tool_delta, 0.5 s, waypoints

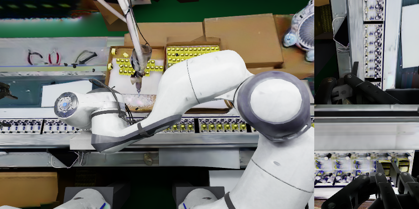R -234 759 127, 0 100 -1, -100 0 0, 17. L -486 561 147, 0 100 0, 0 0 100, 88. Camera 762, 0 96 29, 100 1 0

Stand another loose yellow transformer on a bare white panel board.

R498499509500500500483 L500500500500500500500
